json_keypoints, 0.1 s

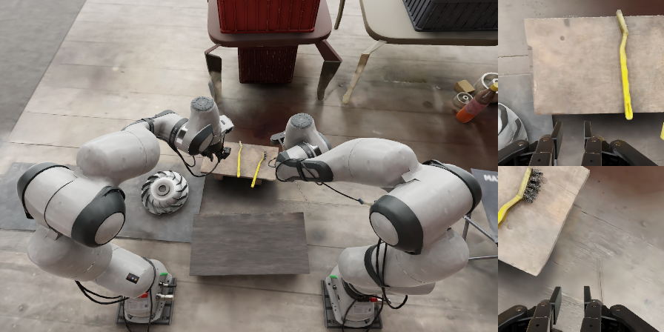R 417 -165 141, 0 0 -100, 35 -94 0, 30. L 445 140 189, 0 0 -100, -14 -99 0, 28. Camera -108 -17 1210, 46 2 -89, 2 -100 -1
{"right": {"points": [417.3, -164.3, 261.5, 408.1, -141.6, 141.4, 425.4, -188.1, 141.5]}, "left": {"points": [444.7, 140.1, 309.5, 441.5, 116.6, 189.4, 448.2, 164.3, 189.6]}}

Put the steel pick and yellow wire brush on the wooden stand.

{"right": {"points": [403.7, -198.7, 248.5, 393.6, -176.1, 128.5, 413.2, -221.7, 128.5]}, "left": {"points": [446.2, 101.5, 309.8, 442.3, 77.9, 189.8, 450.3, 125.4, 189.8]}}
